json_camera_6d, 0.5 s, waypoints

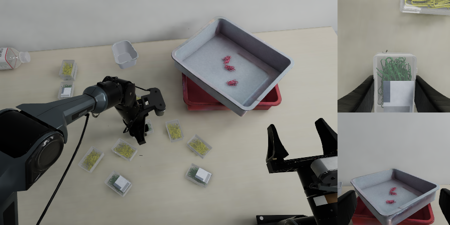R 264 34 513, -14 -88 46, 99 -12 8, 100. L -87 47 779, 15 45 88, 31 82 -48, 42. Camera 721, 1 -49 -87
{"right": {"position": [0.264, 0.034, 0.513], "rotation": [0.016, -0.463, -0.886, 0.990, -0.115, 0.078], "gripper": 0.100}, "left": {"position": [-0.087, 0.047, 0.779], "rotation": [0.939, -0.344, 0.019, 0.311, 0.822, -0.477], "gripper": 0.042}}

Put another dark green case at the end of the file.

{"right": {"position": [0.264, 0.034, 0.513], "rotation": [0.015, -0.462, -0.887, 0.990, -0.115, 0.077], "gripper": 0.100}, "left": {"position": [-0.096, 0.027, 0.742], "rotation": [0.939, -0.343, 0.020, 0.310, 0.822, -0.478], "gripper": 0.000}}
